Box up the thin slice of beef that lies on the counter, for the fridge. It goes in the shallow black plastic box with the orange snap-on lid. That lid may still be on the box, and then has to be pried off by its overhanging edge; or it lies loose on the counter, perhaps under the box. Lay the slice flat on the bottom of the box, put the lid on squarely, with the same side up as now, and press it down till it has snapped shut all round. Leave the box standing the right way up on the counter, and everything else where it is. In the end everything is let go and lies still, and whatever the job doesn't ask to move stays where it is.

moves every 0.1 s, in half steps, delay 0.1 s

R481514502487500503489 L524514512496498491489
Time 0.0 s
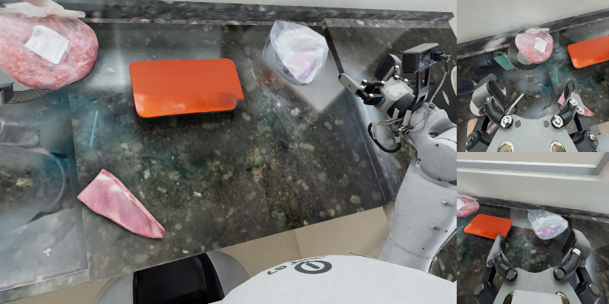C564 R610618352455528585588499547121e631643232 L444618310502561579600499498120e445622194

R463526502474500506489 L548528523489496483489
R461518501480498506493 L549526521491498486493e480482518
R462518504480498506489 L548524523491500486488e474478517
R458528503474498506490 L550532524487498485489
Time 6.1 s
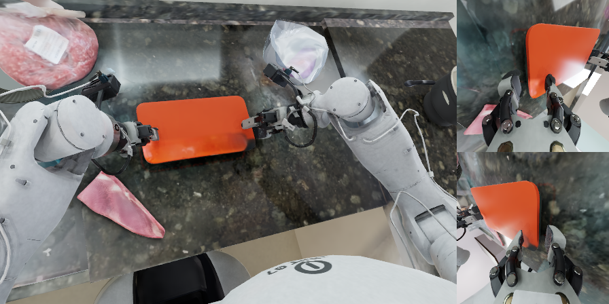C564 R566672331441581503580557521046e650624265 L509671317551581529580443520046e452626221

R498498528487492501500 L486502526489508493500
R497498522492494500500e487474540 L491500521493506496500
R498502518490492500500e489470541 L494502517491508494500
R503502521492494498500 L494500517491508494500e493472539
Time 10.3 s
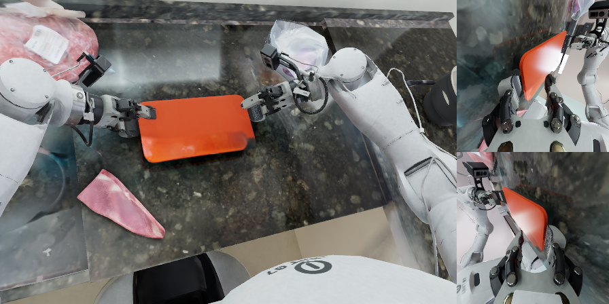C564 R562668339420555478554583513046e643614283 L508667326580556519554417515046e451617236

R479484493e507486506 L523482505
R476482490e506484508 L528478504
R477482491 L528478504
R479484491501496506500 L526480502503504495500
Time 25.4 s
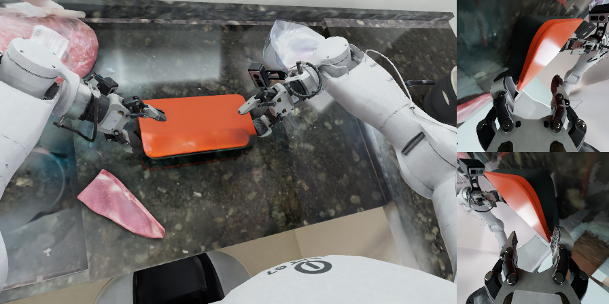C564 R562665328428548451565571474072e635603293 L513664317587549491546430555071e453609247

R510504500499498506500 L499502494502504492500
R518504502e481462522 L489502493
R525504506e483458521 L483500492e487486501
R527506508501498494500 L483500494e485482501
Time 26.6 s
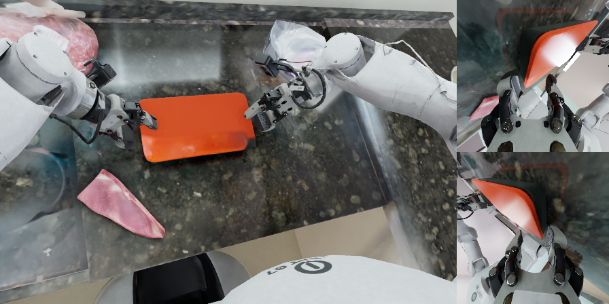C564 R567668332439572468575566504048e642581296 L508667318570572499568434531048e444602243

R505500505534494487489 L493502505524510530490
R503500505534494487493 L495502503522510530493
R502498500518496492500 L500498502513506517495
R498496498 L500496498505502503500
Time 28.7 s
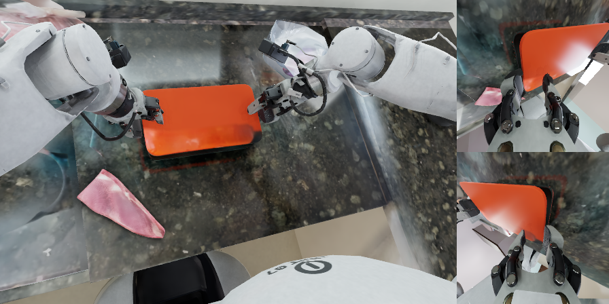C564 R565658333451586488584550520037e649569292 L510657319549586511583449522037e439594242

R489494493 L511494498
R491494494 L511494498
R491494494 L511494498
R491494494 L511494498
R489494493 L511494498
R509496471 L528496476
R528498449 L548498451
R528498449 L550498450
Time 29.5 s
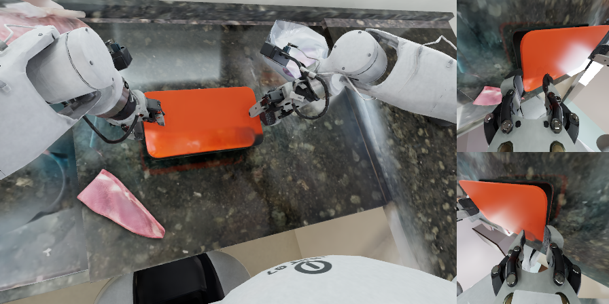C564 R567658330451586488584551521037e652569290 L512657317549586512583450522037e438594241

R528496449 L548498449
R531496443 L552496444
R526498450 L549496447
R526498450 L548498449
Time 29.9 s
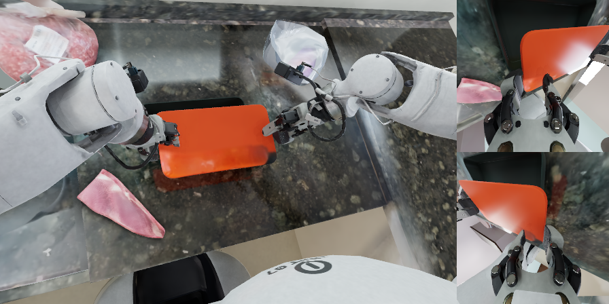C564 R575659320451586488584551520038e662570282 L520658307549586512584450522037e437597238

R533496444 L554498444
R528496449e542520450 L549496447
R526496448e539524447 L547496447
R530496441 L551498446
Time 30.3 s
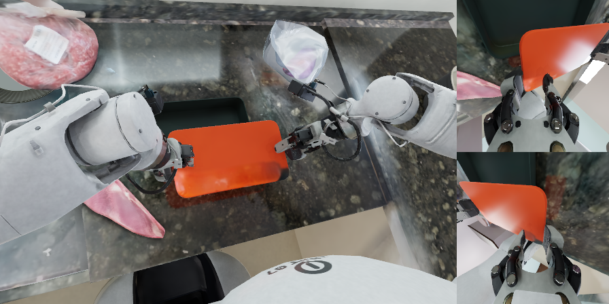C564 R582659311451586488584550521038e670572273 L528658298549586512584450522037e437600235

R527500445 L548498449
R528504449 L548502449
R533508444 L553508446
R526510450 L546508449e507512497
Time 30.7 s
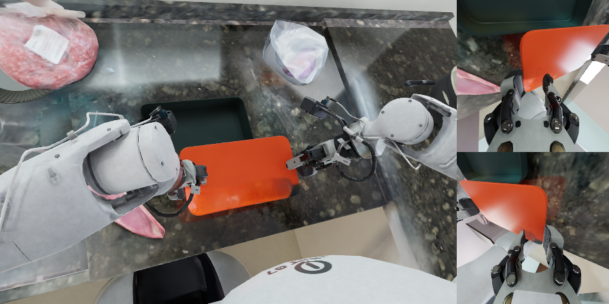C564 R590661301451586488584550521038e676576262 L535660289549586512584450522037e438604233

R512528466 L535526465e504508499
R504546474 L524546477
R501556478 L520554484
R497550485 L515548489
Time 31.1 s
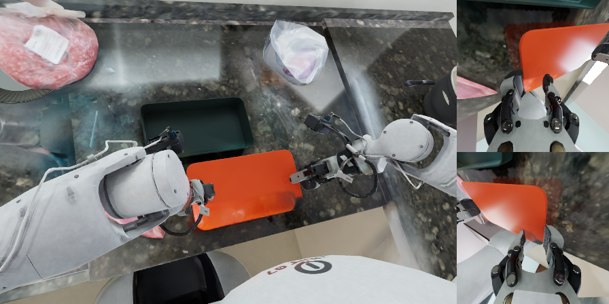C564 R594668296451586489584551521038e678578257 L539667283549586512584450522038e439607232

R494538490 L512536494
R494530490 L511528496
R494526492 L513522497e502498509
R494516492 L511512496e500492510
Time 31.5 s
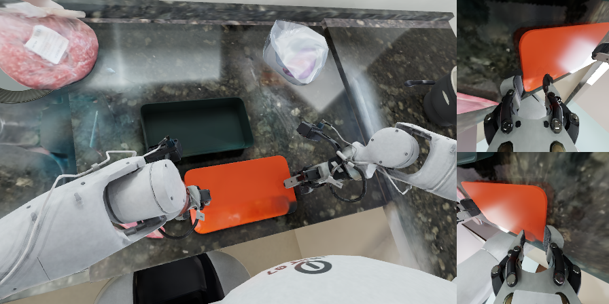C564 R594676296451586488584551521038e677578260 L540675282549586511583449522038e440609231

R499504494 L503500497
R505498497 L497494497
R508498500 L495496497
R512500503 L491498496
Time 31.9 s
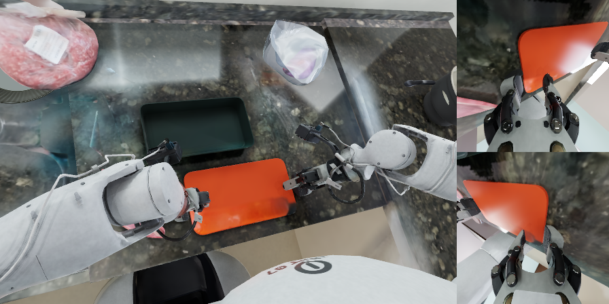C564 R595677295450586487583552521037e677578261 L540676281550586511583448521037e440608231

R513500505 L486500497
R513500505 L484500496e486480499
R511498505 L488500497e489480504
R506498501 L492500500
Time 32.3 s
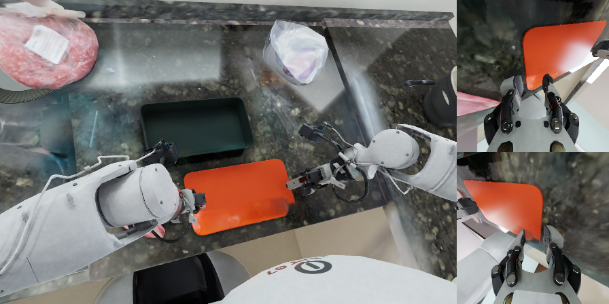C564 R597677295450586487583552521037e677578259 L537675281551585511583448521037e438606231

hold
hold
hold
R505460503 L492456498
R511422507500498502500 L486410497
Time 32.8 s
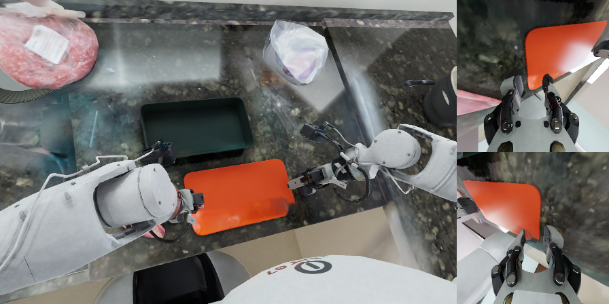C564 R598676295450586486583552521037e678578258 L537674280550586510583449521037e437603231

R511398517 L464392512506498499500
R513398517 L446402523508498500500
R505438513 L432438530506498501500
R500478510 L431462532506498501500
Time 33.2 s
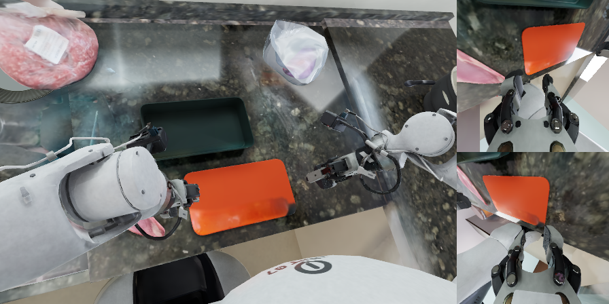C564 R600659297450585486582552521037e681579249 L529657281551585512583448521037e431595227

L429476531506498501500
L454484522
L454486522
L443484524504498501500
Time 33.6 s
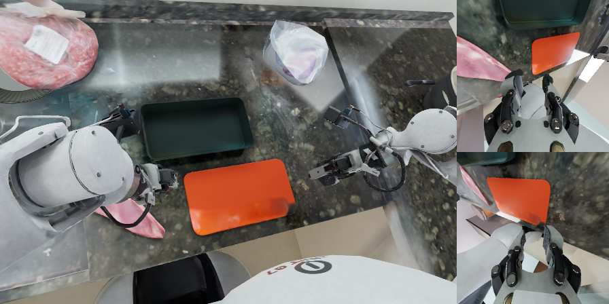C564 R600657297449585486582553522037e681580248 L518652286551585514583447519037e426588222

L425482534505496503500
L454488522
L454488522
L445484525504498501500
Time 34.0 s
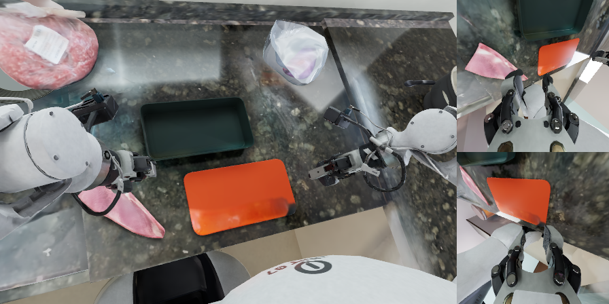C564 R600657297449585486582552521037e681580248 L508649290550585516583448519037e424583218

L427482535506496501500
L454488520
L452488522503498503500
L443484524
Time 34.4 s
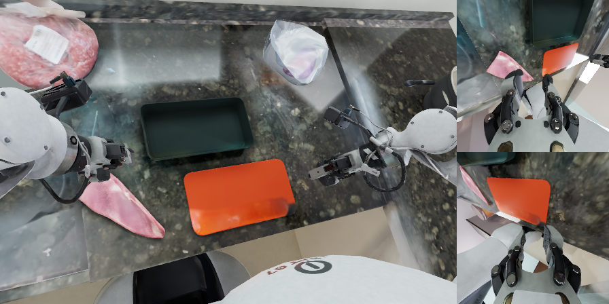C564 R600657297449585486582552521037e681580248 L497647294550585518583447518037e423580214

L425480532504496501500
L452486522
L452486520503496503500
L446484523
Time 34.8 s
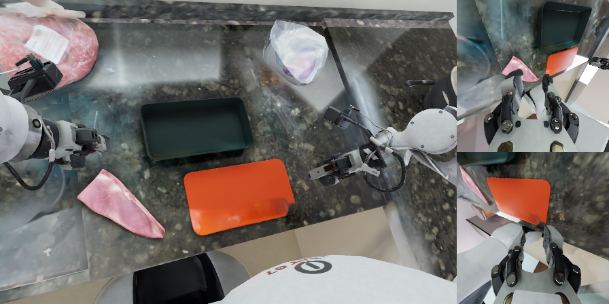C564 R600657297449585486582552521037e681580248 L487644298549585520583448518037e423578212

L427480533506498501500
L454486522
L452486520
L444484522504498501500
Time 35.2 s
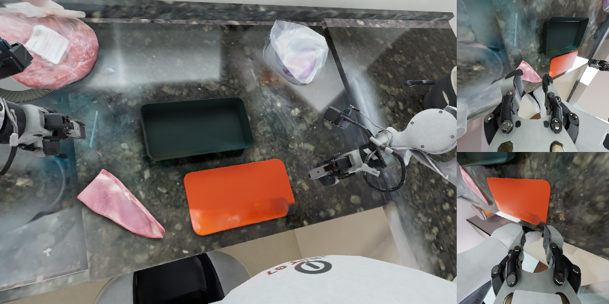C564 R600657297449585486582552521037e681580248 L476641302549585522583448517037e422577212

L431482532506496501500
L454486520
L463488518
L468488515
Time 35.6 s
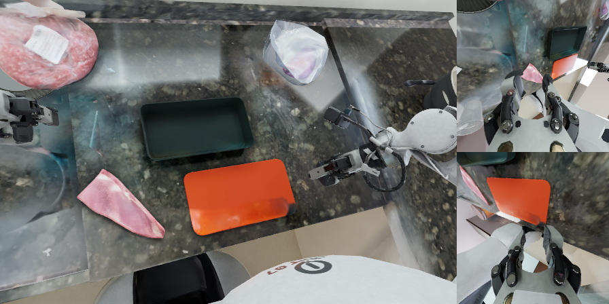C564 R600657297449585486582552521037e681580248 L466639306548584524583447517037e422576212

L465490517502498502500
L474492515
L481492510502500500500
L484492509
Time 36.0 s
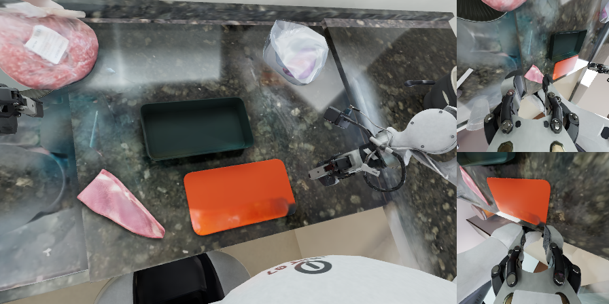C564 R600657297449585486582552521037e681580248 L461638308547585525584448517037e422576213

L486494509
L488494509
L488494508502500500500
L488494508
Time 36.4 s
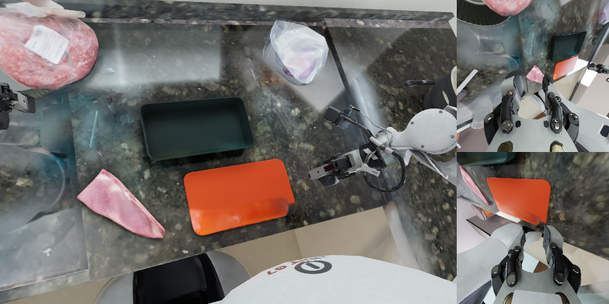C564 R600657297449585486582552521037e681580248 L458637309547584525584448517037e423576214

L490496506
L495496505
L499496504
hold
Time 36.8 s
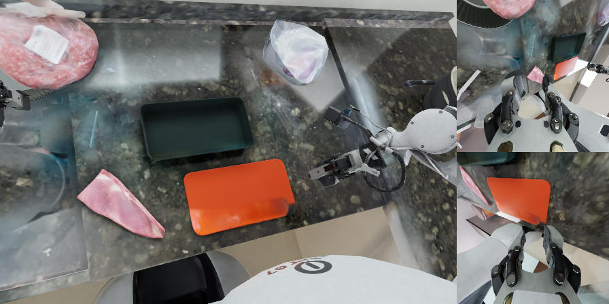C564 R600657297449585486582552521037e681580249 L456636310547584526584448517037e423576214

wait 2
R471500493503494497505
R441502487504488493505
R427504477504484491500
R430508476504484491506
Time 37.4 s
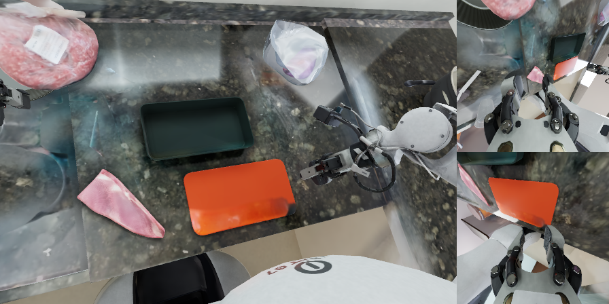C564 R593657297453587487583549526041e679578255 L456636310547584526584448517037e423576214

R428508475506484491506
R427506477506482491500
R428506475504482491507
R429506480505484489506e443498579
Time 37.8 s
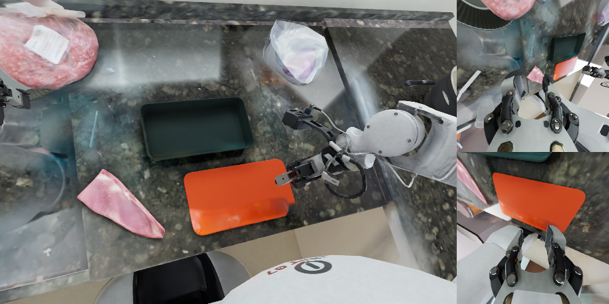C564 R579658293460591486583542536047e672573270 L456636310547584526584448517037e423576214

R429506478506484491500e438506574
R425506477506484493507
R426506475504484491506
R426506481506484491500
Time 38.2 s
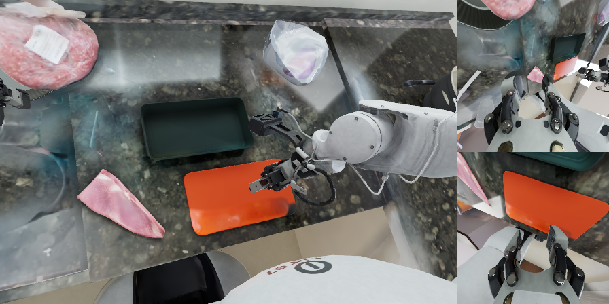C564 R565659290468594487582535546056e659573285 L456636310547584526584448517037e423576214

R426506481506484491506
R426506481506484491506
R426506481506484491500
R426506483506484491507
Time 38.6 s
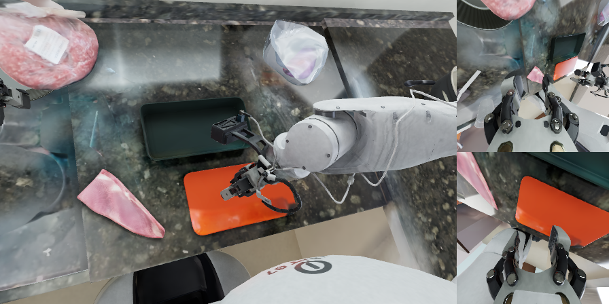C564 R551660286475596488578527556063e641572296 L456636310547584526584448517037e423576214

R426506483506484491506
R426506481504486491500
R427506479504486491507
R426506481506484491506e388480507
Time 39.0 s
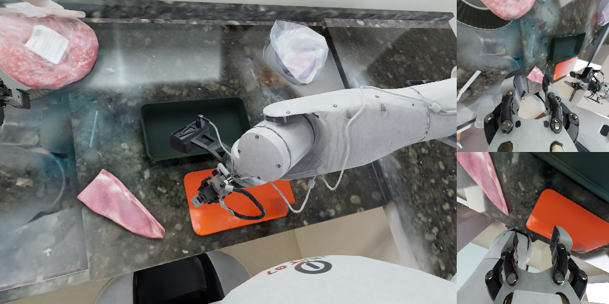C564 R537660284483598491574519565069e621571302 L456636310547584526584448517037e423576214

R426504481507484489500e385474499
R427504488508486490507
R427504488508486490506
R429506486506486491500
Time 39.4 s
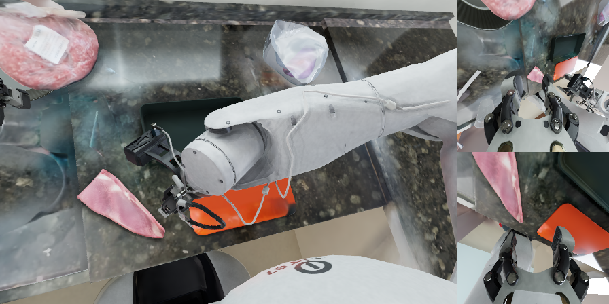C564 R522661280491599493568511573078e599568301 L456636310547584526584448517037e423576214

R427508486508484490508
R431512487508484490507e395478456
R437510488508484490505e406480452
R461506499508490492500
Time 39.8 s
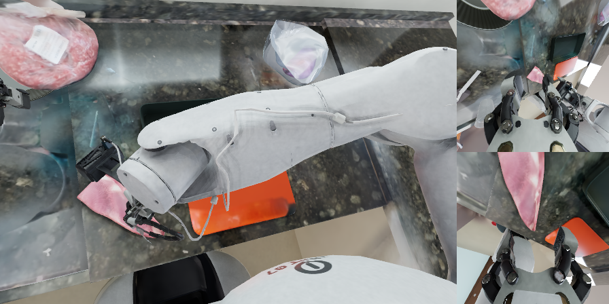C564 R508662276498600497560504580086e580566295 L456636310547584526584448517037e423576214

R475518501503496497500
R485530501
R491532496
R493526494
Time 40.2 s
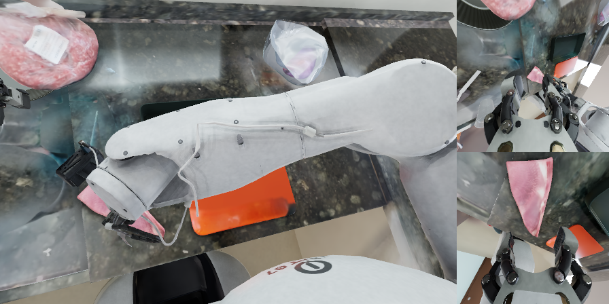C564 R503666276501600499558500582087e572567291 L456636310547584526584448517037e423576214

R493522496
R494520499
R495518497
R495518497
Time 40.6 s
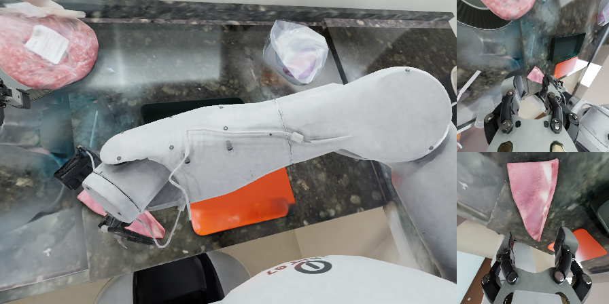C564 R502669276501600499558500582087e570569290 L456636310547584526584448517037e423576214

R493518496
R494514499
R498508500
R500504498
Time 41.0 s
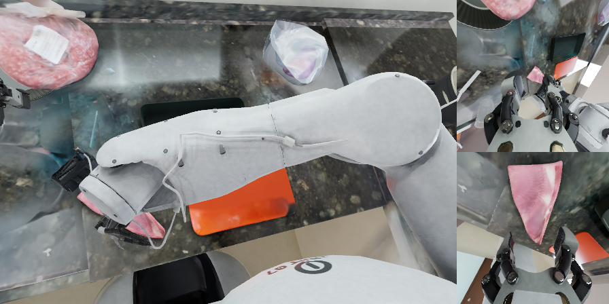C564 R501672276501600499558500582087e569571289 L456636310547584526584448517037e423576214

R500504498
R500504498
R500504498
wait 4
R500506500502498500500
R502512500502496500500
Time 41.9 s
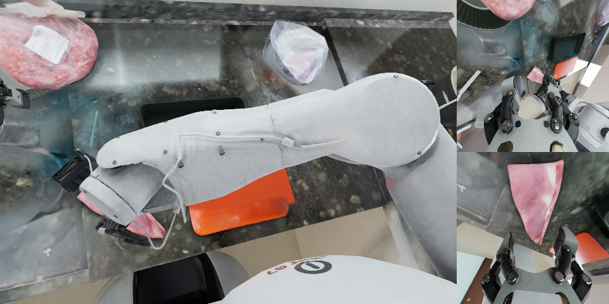C564 R501672276501600499557500582087e569572289 L456636310547584526584448517037e423576214

R502514500
R504514501502496498500
R502514500
R502516498e503520503
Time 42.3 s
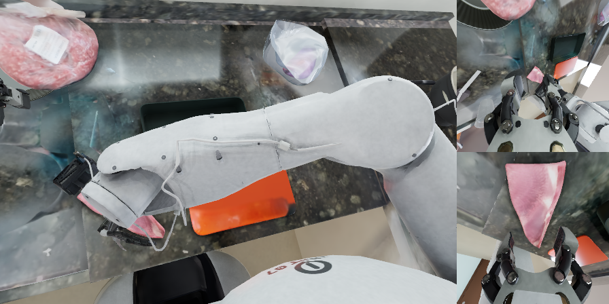C564 R502675276501600501555499583087e569573289 L456636310547584526584448517037e423576214

R502516500e505524503
R501508496
R500508500
R500510500
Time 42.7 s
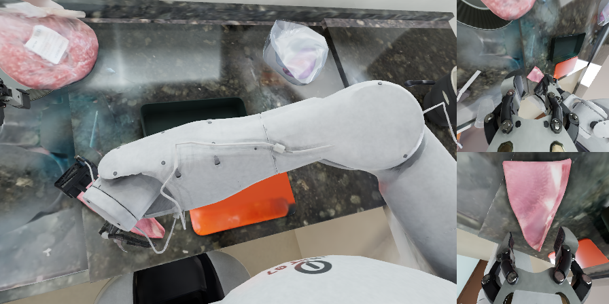C564 R502678276501600501554498584087e569576289 L456636310547584526584448517037e423576214

R500512500
R500512500
R500514500
R500512500e506520501
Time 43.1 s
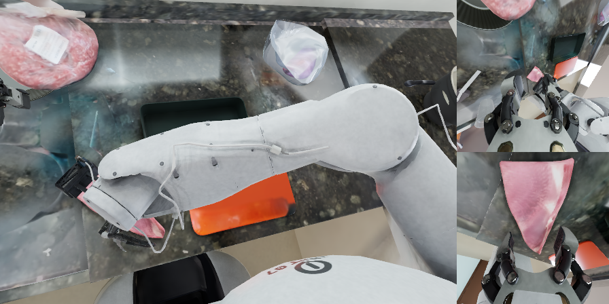C564 R502680276501600501555499584087e569578289 L456636310547584526584448517037e423576214

R500512500e506522501
R501514496
R500500500
R500500500
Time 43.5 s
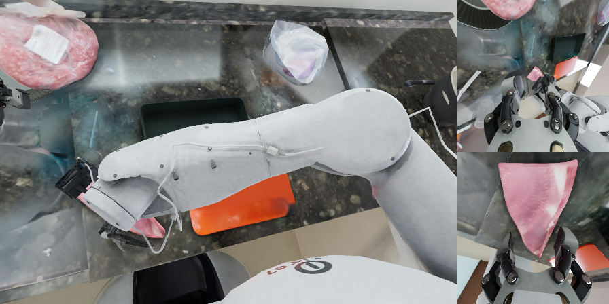C564 R501681276501600501555499584087e569580289 L456636310547584526584448517037e423576214

R502500500
hold
R502496500
R502494500
R502494500500500500494
R502494502500500500494
R500496502500500500488
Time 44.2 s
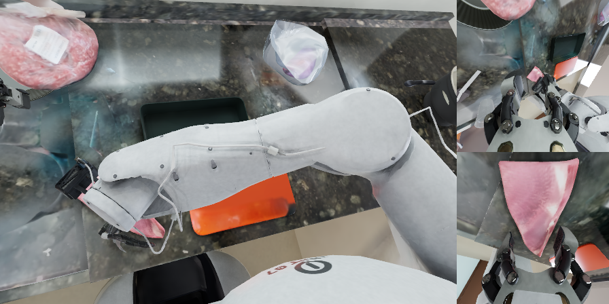C564 R502681276501600501554499584084e569580289 L456636310547584526584448517037e423576214

R500496502500500500488
R500496500500500500488
R502498502500500500488
R500498500500500500488
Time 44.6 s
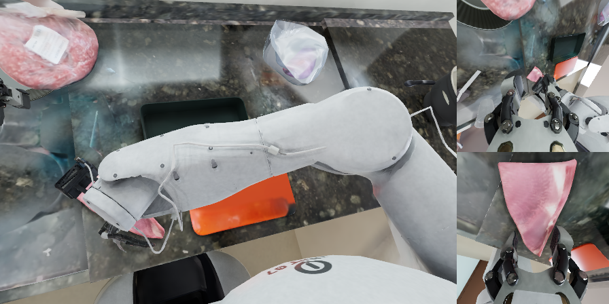C564 R501681276501600501554499584069e569580289 L456636310547584526584448517037e423576214

R500500500500500500488
R500500500500500500488
R502500500500500500488
R502500500500500500488
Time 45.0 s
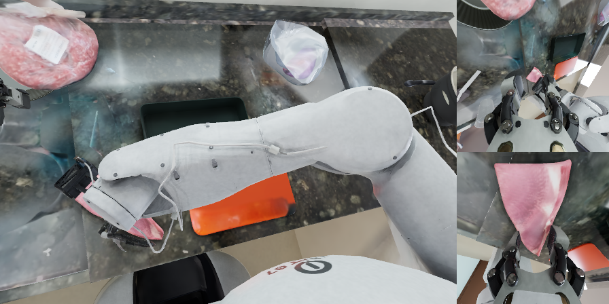C564 R501681276500600501554499584057e569580289 L456636310547584526584448517037e423576214

R500500500500500500494
R500500500500500500494
R500500500500500500494
R500500500500500500504
